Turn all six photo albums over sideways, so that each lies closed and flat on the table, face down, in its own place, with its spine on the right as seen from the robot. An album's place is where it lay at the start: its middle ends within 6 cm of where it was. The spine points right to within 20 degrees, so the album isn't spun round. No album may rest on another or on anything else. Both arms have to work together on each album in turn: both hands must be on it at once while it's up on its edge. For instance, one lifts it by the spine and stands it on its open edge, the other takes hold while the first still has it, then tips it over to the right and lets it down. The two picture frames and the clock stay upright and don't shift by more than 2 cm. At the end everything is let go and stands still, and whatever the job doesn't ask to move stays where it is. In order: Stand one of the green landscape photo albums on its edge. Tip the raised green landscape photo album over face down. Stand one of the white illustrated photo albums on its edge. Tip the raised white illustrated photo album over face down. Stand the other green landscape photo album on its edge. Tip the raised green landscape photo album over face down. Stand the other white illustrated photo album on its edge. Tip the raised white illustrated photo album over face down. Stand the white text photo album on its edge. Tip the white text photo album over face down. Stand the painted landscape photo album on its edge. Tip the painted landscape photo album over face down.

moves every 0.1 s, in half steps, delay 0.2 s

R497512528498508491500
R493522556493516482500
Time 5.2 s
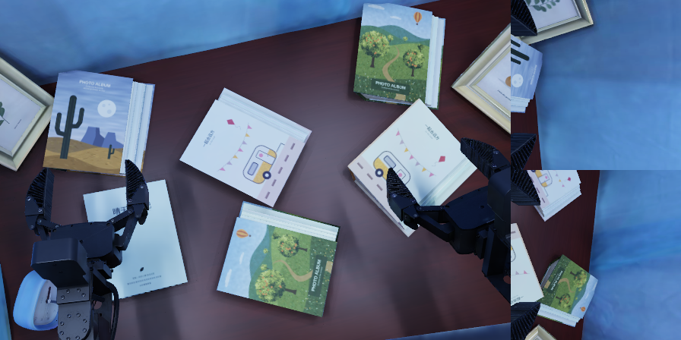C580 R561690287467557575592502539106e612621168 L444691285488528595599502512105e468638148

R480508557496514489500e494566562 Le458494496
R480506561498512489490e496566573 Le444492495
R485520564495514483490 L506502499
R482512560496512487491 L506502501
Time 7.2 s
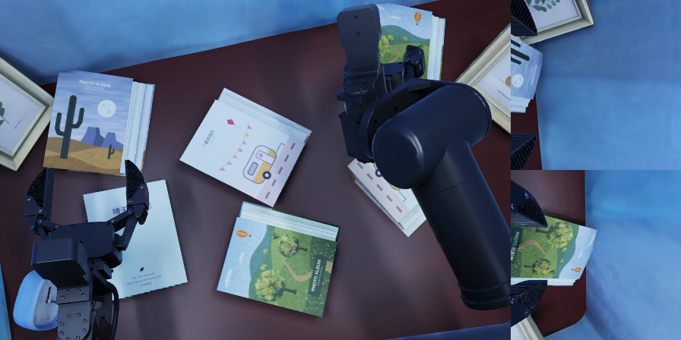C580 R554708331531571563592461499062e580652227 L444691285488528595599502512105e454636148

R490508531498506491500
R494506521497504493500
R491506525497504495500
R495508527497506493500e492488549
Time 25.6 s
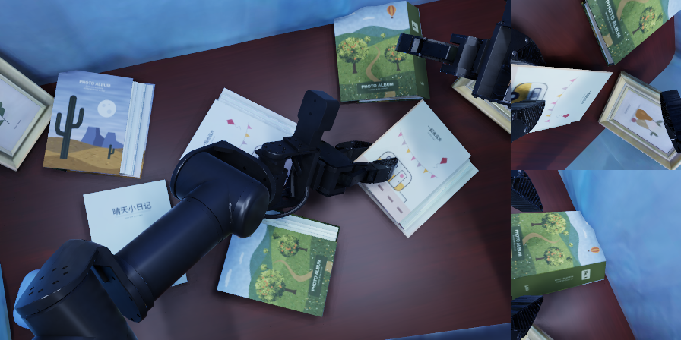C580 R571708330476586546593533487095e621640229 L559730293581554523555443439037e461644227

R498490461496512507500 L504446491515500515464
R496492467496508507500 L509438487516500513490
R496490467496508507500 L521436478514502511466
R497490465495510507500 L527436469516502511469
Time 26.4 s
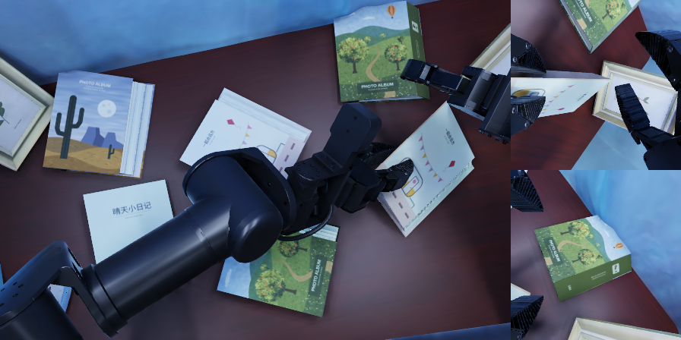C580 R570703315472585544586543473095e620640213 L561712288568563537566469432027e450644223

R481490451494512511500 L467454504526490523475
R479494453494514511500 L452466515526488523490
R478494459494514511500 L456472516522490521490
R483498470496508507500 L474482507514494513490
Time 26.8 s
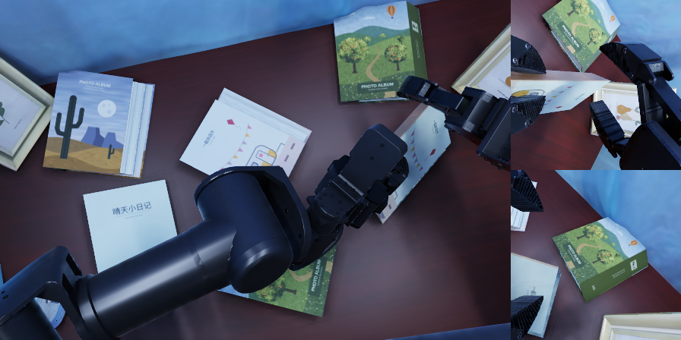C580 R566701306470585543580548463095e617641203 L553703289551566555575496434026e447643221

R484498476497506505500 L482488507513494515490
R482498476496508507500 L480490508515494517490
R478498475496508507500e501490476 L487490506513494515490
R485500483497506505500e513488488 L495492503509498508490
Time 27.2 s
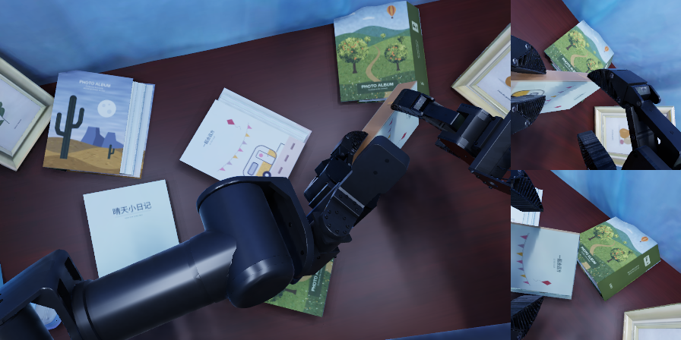C580 R563701300468584543575550457095e614640197 L546701292539566564578513439025e446644220

R485500485 L509496496507500505490
R486500487499504504500 L509498494507498507490
R486500489499504504500 L511498494506498509490
R486500489497504504500e509492496 L509500494506500509490
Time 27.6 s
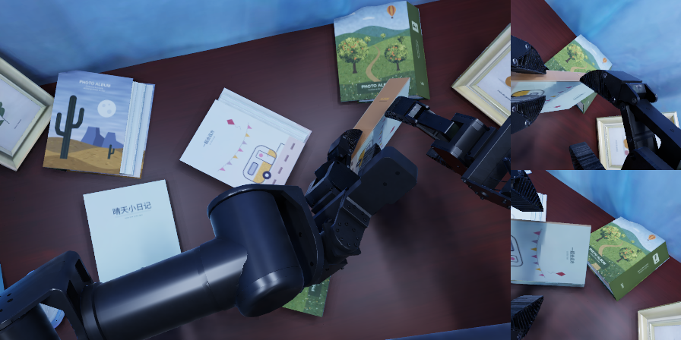C580 R560700298467584543572552454095e615639194 L545701292533564569578522442025e448644220

R488500489497504504500e515490499 L509500496507500507490
R486500487497502504500 L509502494507500507490
R488500489 L509500496505500505490
R493500495 L507500495
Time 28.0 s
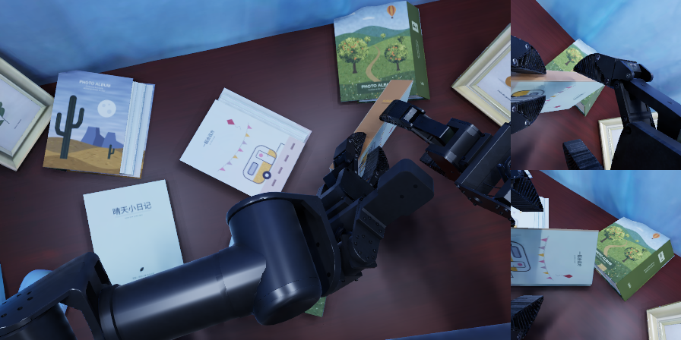C580 R558700295466584542569553451095e615638193 L546701291528563572577530444025e451645220

hold
hold
hold
hold
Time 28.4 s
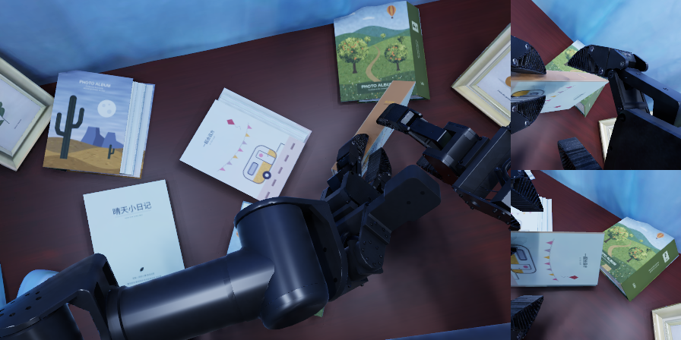C580 R557700295465584542569553451095e614639193 L547701291528562573577531444025e452646220

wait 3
R489524514 L500502500
R478550526 L500504500
R477550526 L500506500
R477550526 L500504500
R475556532e495516544
R478550528e502512543
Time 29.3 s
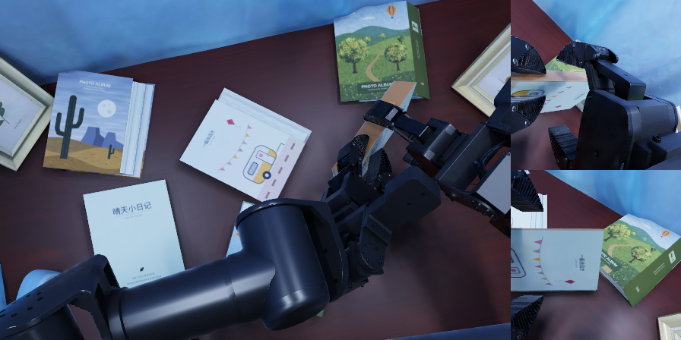C580 R553710300466584543569553451095e611642197 L547702291528562573577531444025e453646220

R491526515500500498463
R499508504500500500463
R500500502500500500469
R500500502500500500486
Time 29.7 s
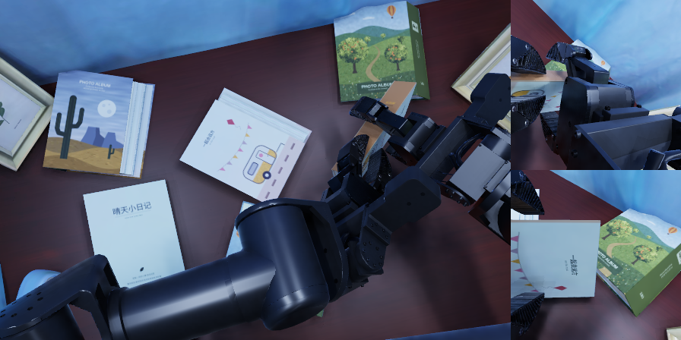C580 R550717303466584543569553450071e611644202 L546702291528562573577532444025e453646220

R498500500500500500492 L503502496
R498500500500500500492 L503502496
R498500500500500502492 L501502496
L501502496
L501502496
L501502496
L501502496
L498502500503500507530
L496502501508500512530
L488482479506500509526
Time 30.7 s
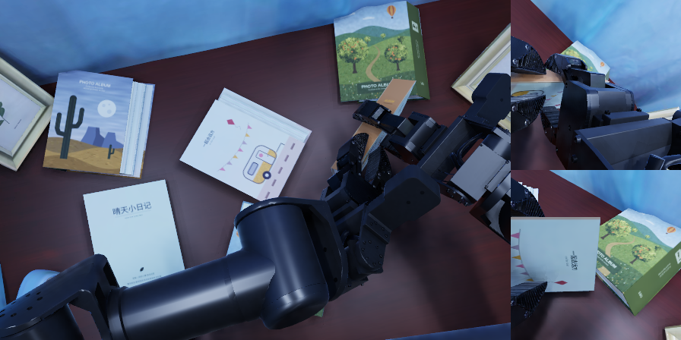C580 R551716303466584543569553450066e611644202 L546702291527562574577533445026e452646220

L479460463505498505511
R522492484502500502477e533480486 L480452457
R543482466505500507490e552462465 L482454460
R546488464504498503482 L484466476
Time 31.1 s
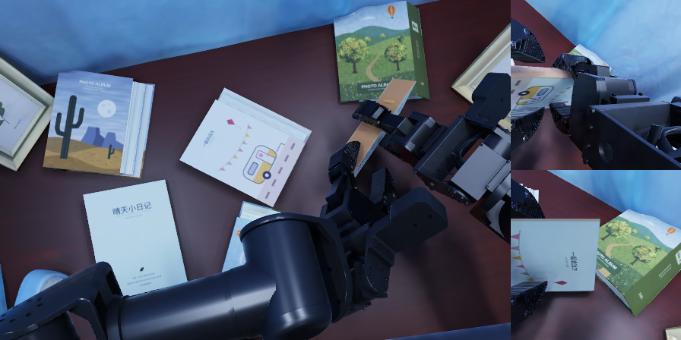C580 R551715303464582544567555451060e613642201 L544697283525562575574537444053e451646217

R550500463502500502477 L464472505495486493500
R554500464505500507482 L439474529488474487500
R547504471504500503488 L447478532493478493500
R546508472504494503480 L447486532493480493510
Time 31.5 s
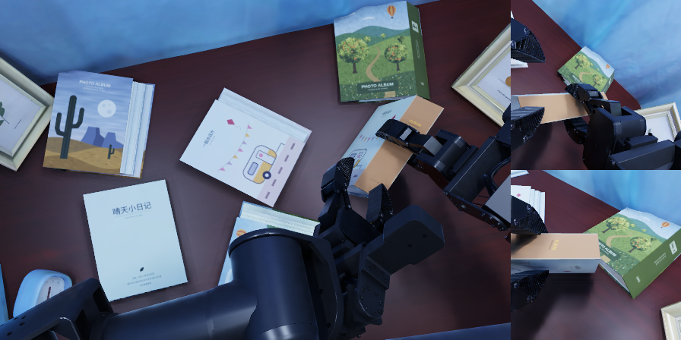C580 R560714295460579546564560453037e621635195 L539692280523565572580530448053e448647213

R549508471505488505481 L435492532488474489510
R547510479502492500481 L444492534495478493507
R524504494502484502490 L446496534495478493510
R509500504503472505490 L436502534488474489508
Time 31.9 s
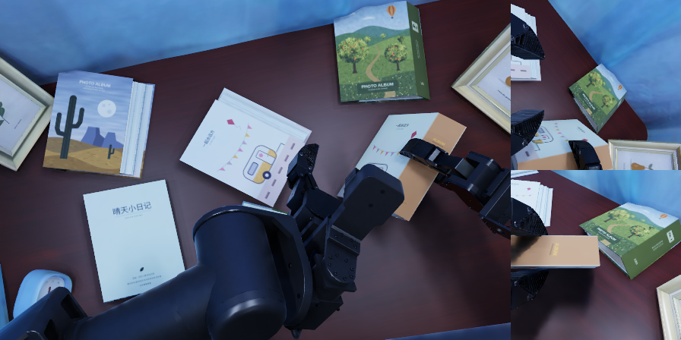C580 R569715290455577546565563458035e627629193 L529691285517569570588521457062e444646209

R514498511504480501490 L444498534493478493506
R511498514502480500490 L444500536493478493510
R504500511502470502490 L436506536488474489508
R507498516504480501490 L442502537493478495506e502502488
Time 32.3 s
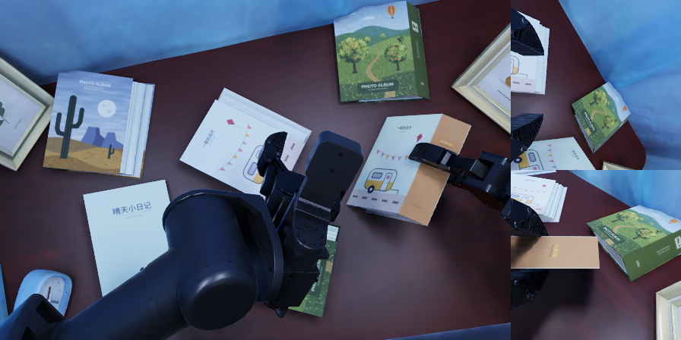C580 R569716289446575538569566469035e633626199 L521692288515574566594510468071e443646207

R506500513504480501490 L442504535493478495500e506504491
R500500508501472504490 L438508537486474489500
R507498516502480500490 L444504534491478494500
R507500518502478502490 L469498522500488500500
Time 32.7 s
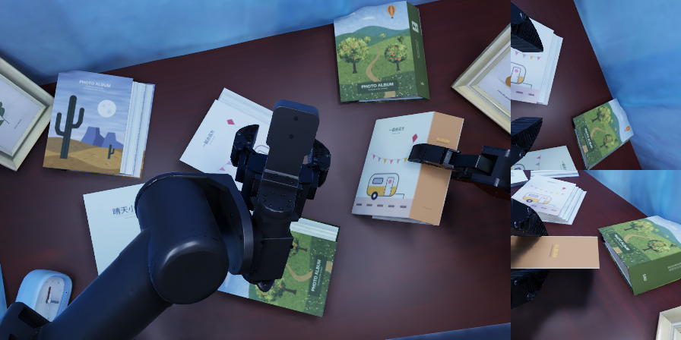C580 R570716290439573530571567481035e637625208 L512693293511578561598502480077e442647205

R500502508501468506490 L488498508
R508512520503466505490 L491498506
R506518522503468507490 L490498508
R505514515501482504518 L490498508
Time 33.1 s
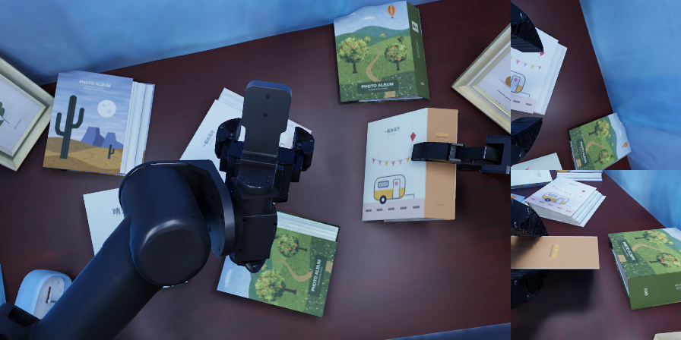C580 R570717292430570516571571498035e639624221 L508693295509580560599499486077e442647205

R504506509500496500518 L488498508
R505510505500500498532 L488498508
R509518506500500498523 L490498508
R505524505500500500531 L488498508
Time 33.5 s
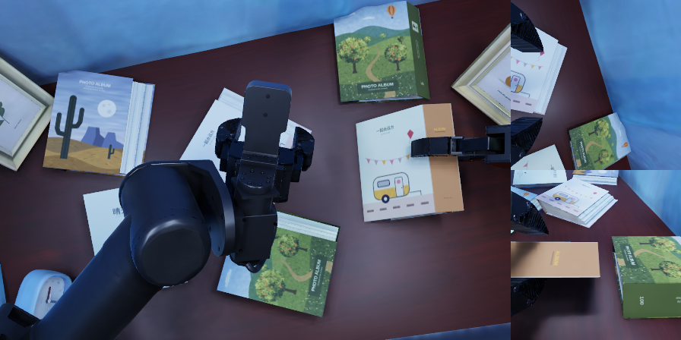C580 R571720293428569510570572504054e638625229 L508693296510580560599499486077e442647205

R503526505500500500522 L488498508
R505532505502500500524 L488496508
R511538508502500500515 L488496508
R524524505500500498508 L488498508
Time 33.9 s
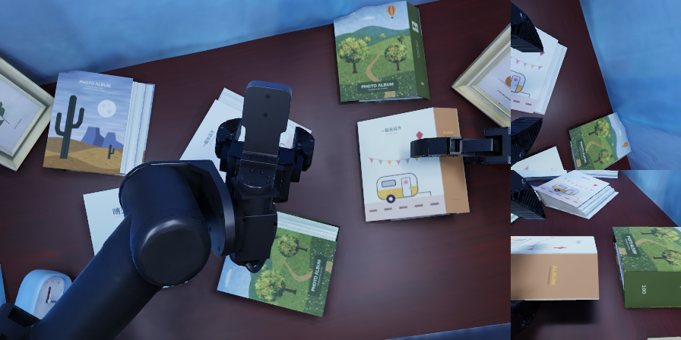C580 R573726294428569510569572504086e636626231 L508693296510580560599499486077e442647205

R535506507501500496500 L488498508
R545502509502500490500 L488498508
R549506508501500486500 L488498508
R530508504501500476500 L488498508
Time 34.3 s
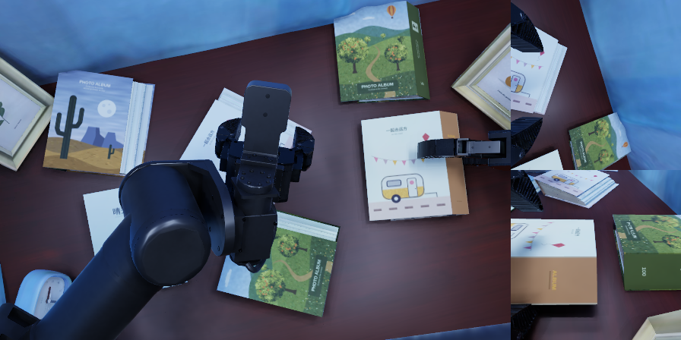C580 R579729294430571510571570504095e636626232 L508693296510580560599499486077e442647205

R511512504503500466500 L493498505
R498510502505498466500 L495498503
R496510499502500468500
R496512499502500468500e481524484
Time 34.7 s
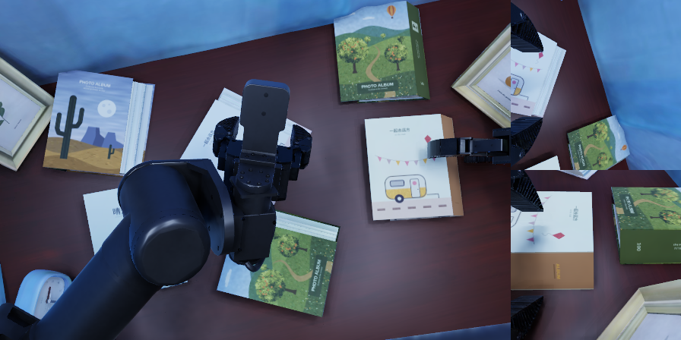C580 R584733295448585511585552505095e636626230 L507693296508579560599500487077e442647205

R497512504502498468500e476528487
R497512504504500468500
R498510508504500468500
R495474505502500482500
